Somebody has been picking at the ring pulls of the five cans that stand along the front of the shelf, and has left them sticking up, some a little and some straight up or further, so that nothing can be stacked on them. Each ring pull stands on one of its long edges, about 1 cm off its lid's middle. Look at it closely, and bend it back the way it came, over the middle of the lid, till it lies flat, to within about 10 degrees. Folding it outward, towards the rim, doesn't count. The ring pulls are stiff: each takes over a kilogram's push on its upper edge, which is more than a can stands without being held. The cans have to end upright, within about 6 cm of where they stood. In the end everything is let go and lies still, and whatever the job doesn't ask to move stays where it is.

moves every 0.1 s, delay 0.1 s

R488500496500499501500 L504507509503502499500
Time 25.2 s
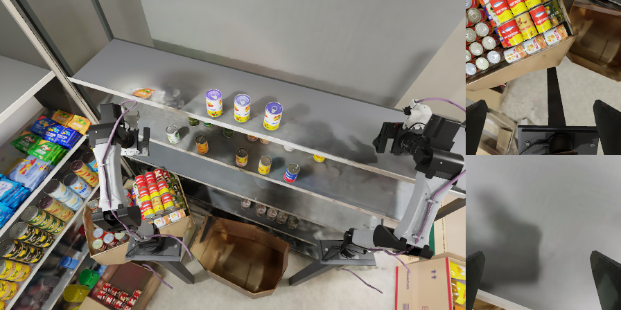C558 R630674373501555584600498500087 L407702377500587549600500500087

R476500492501498501500 L508515518506503498500
R454500481503495504500 L516528532513507496500
R441498470506494506500 L525533539519510494500
R435497464508492509500 L532537540522512493500
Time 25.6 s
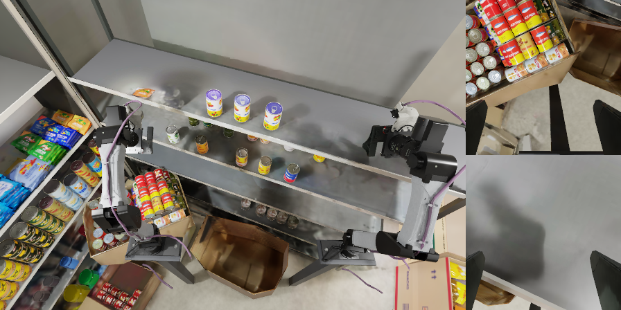C558 R615676369489555583599500514087 L408712390502580560600501495087

R438500463508493512500 L535540540522513492500
R442510470506494515500 L536543538522513491500
R443518476504495517500 L536545537522514491500
R446527486503500516500 L538546534523514491500
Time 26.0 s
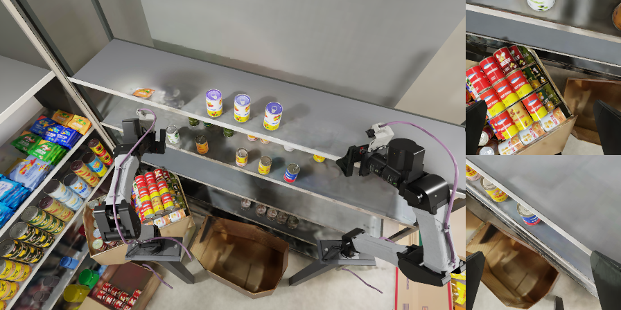C558 R586679354460543581591512539087 L418729410515553583598501482087

R446534495502504514500 L539548533524515491500
R452544507502510510500 L536550525518514492500
R456548515503514508500 L531551516512512494500
R464553522505518505500 L524534508507510495500
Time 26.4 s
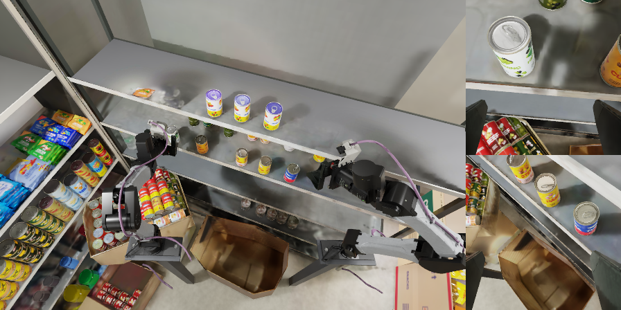C558 R567692354454537581589520541087 L425742420526530592596503472087

R468557526506519502500 L519521504505508496500
R476564529507521499500 L513508501502506497500
R481566531507521498500 L511503499501504497500
R486566531508521498500 L509500498500504498500
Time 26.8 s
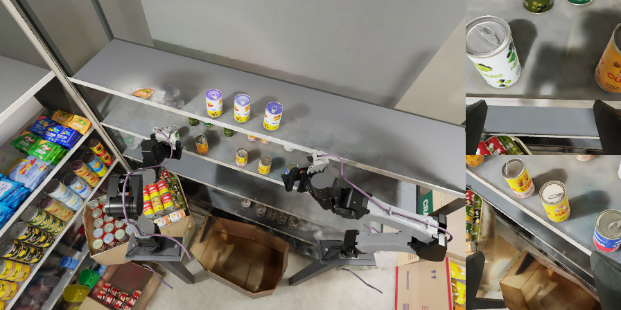C558 R553714363467531589594519528087 L428747421530526592595502468087

R488565531509521499500 L508500498500503498500
R490558524508517499500 L507500499500503498500
R492549517506514499500 L507500499500503498500
R495530509505510499500 L507500499500503498500
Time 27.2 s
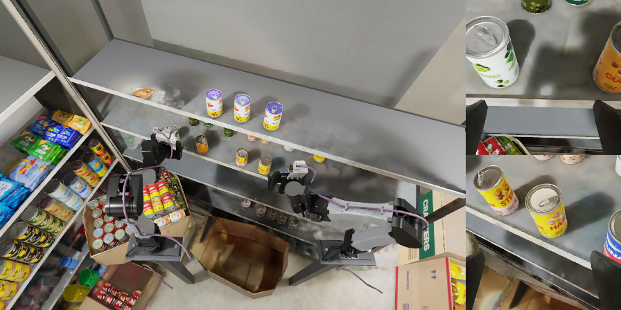C558 R545734372481522596597520515087 L428747421530525592595502468087

R497518505504507500500 L507500499500503499500
R501507502503505500500 L507500499500503499500
R503503500502504499500 L506499499
R503501499501503499500 L505499499
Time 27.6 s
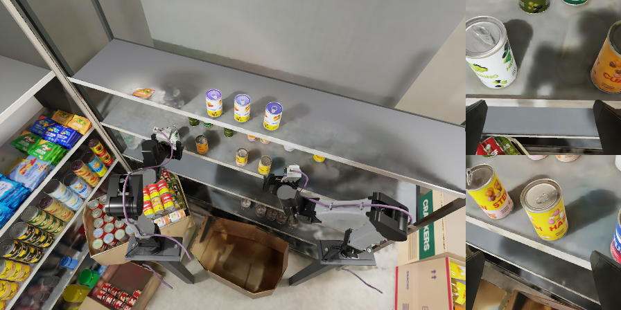C558 R544739373485520597597520511087 L429747421531525592595502467087

R502500499 L505499499
R502500500 L505499499
R502500500 L505499499
L504499500
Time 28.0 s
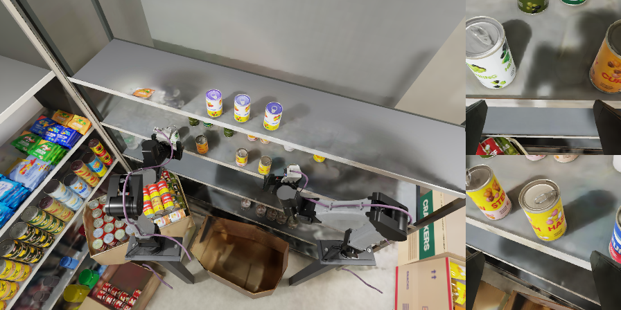C558 R544739373485520597597520511087 L430747421532525591594501467087

R502500499 L502499500
hold
hold
hold
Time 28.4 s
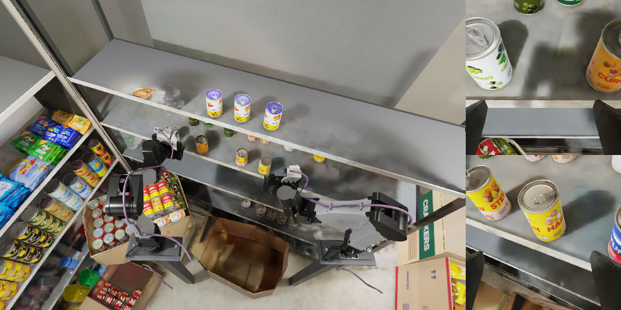C558 R544739373486519597598519510087 L430747421533525591594501466087

hold
hold
hold
hold
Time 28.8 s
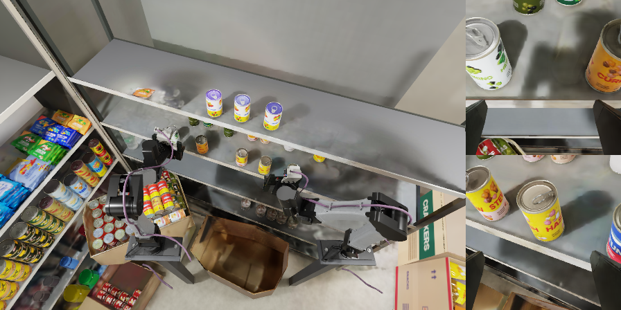C558 R545739373487519597598519509087 L430747421533525591594501466087

hold
R511501495499501499500 L511502496499501498500
R522500491497502498500 L522504492497501497500
R544497481494504497500 L545506483495503495500
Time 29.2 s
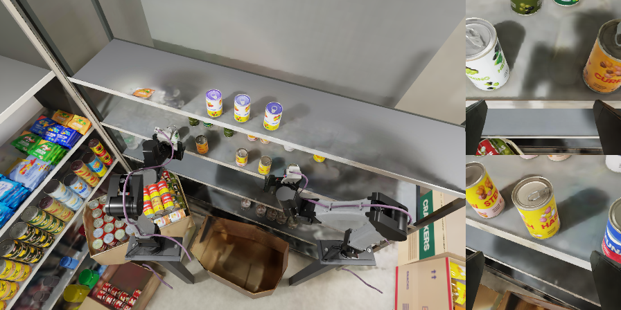C558 R548742371489523597599512508087 L434748420536526590593499463087

R558488475494506499500 L558505478494502494500
R565485472494507502500 L564500475493501493500
R565487472495508504500 L563494476494500492500
R565491472496508505500 L559492477494498492500
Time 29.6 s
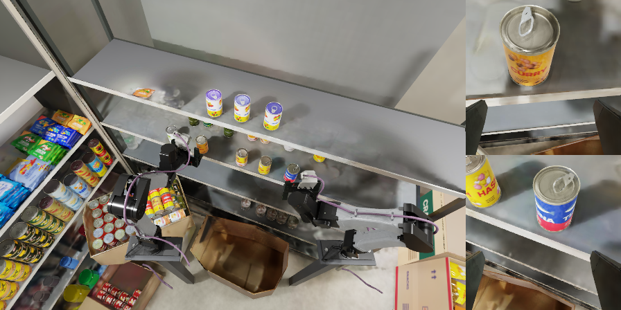C558 R574740360499535594600499502087 L462752410549532581587488453087

R564494473496507505500 L559495476493497492500
R563495474497507505500 L559495476493496492500
R562497474497507504500 L559493479494495491500
R552498479498507505500 L560494481493494492500
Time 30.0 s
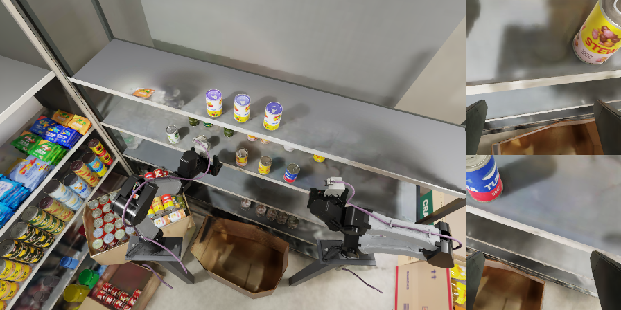C558 R596740351506541591600493497087 L483753399555535576583479449087

R541498483499506507500 L560500480492493493500
R526499490500505506500 L561500479492493493500
R516498494501503507500 L561498480493493492500
R506497497501502506500 L563494483495493492500
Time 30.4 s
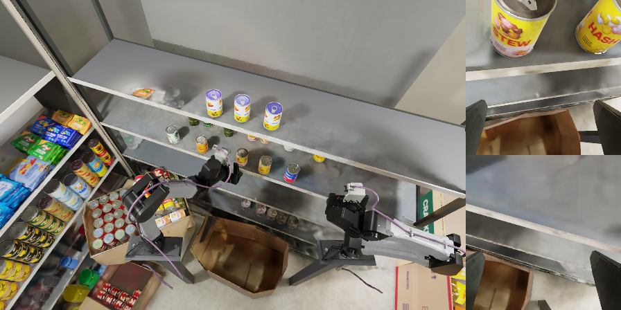C558 R608740346509543590600495492087 L506756388559540570581469450087

R503498499501502504500 L565491485496493491500
R500498500501501504500 L567488489496493491500
R500497501501501503500 L568486492497493490500
R500497500501501503500 L570482499498494489500
